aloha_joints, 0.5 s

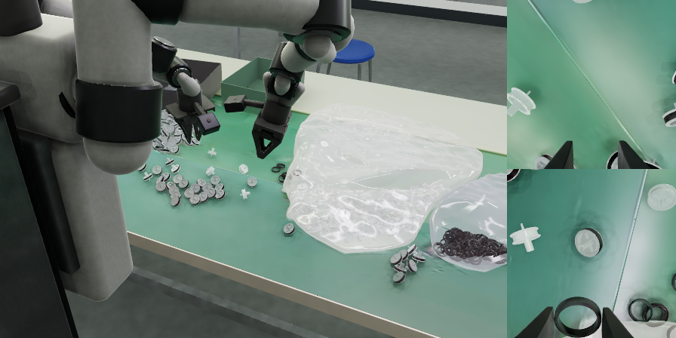R joints -73 37 -91 -82 21 13 -50, 442 -131 104, -5 25 -97, 99 17 -1, 24. L joints -64 26 -83 -82 -15 19 -60, 475 72 74, 8 5 -100, -83 55 -4, 22. Camera -441 -506 692, 76 34 -55, 41 -91 0
[-1.122, 0.459, -1.456, -1.429, -0.256, 0.334, -1.039, 0.24, -1.279, 0.654, -1.583, -1.427, 0.369, 0.229, -0.865, 0.27]

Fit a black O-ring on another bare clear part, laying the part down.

[-1.130, 0.308, -1.480, -1.245, -0.475, 0.100, -1.067, 0.26, -1.263, 0.802, -1.462, -1.494, 0.482, 0.032, -0.975, 0.16]
